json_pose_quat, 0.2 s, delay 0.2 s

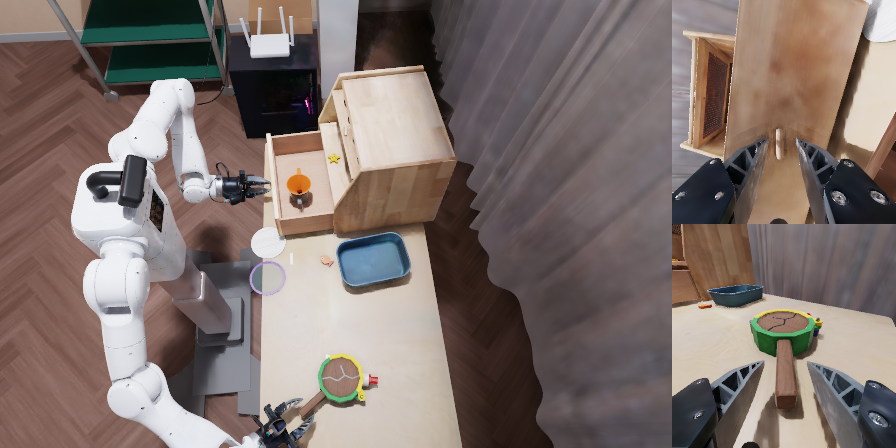R 400 -482 52, 75 54 -38, 58 -82 0, 51. L 305 288 84, 98 3 -18, -17 -20 -96, 31. Camera 472 -586 1431, 5 46 -89, 100 -9 1
{"right": {"position": [0.400, -0.482, 0.052], "rotation": [0.170, -0.792, -0.252, -0.530], "gripper": 0.051}, "left": {"position": [0.305, 0.288, 0.084], "rotation": [0.413, -0.603, 0.477, -0.489], "gripper": 0.031}}

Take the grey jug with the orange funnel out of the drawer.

{"right": {"position": [0.399, -0.482, 0.052], "rotation": [0.170, -0.792, -0.251, -0.530], "gripper": 0.050}, "left": {"position": [0.290, 0.239, 0.145], "rotation": [0.402, -0.564, 0.495, -0.525], "gripper": 0.036}}
